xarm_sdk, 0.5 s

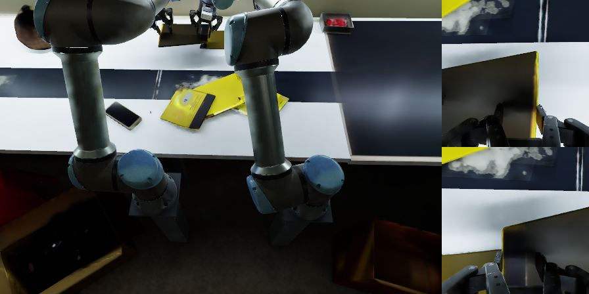R 716 137 107, 1 21 -98, 2 98 21, 49. L 717 306 114, 1 -22 -98, -3 97 -22, 48. Camera -338 1 970, 49 3 -87, 4 -100 -2
right.set_servo_cartesian([715.9, 136.5, 106.6, 167.7, 0.1, 178.7])
right.set_gripper_position(473)
left.set_servo_cartesian([716.7, 306.2, 113.6, -167.2, 0.0, -178.2])
left.set_gripper_position(470)

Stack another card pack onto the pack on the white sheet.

right.set_servo_cartesian([728.3, 110.4, 106.4, 167.2, 0.2, 178.3])
right.set_gripper_position(468)
left.set_servo_cartesian([730.6, 272.3, 110.9, -166.7, -0.1, -178.7])
left.set_gripper_position(464)
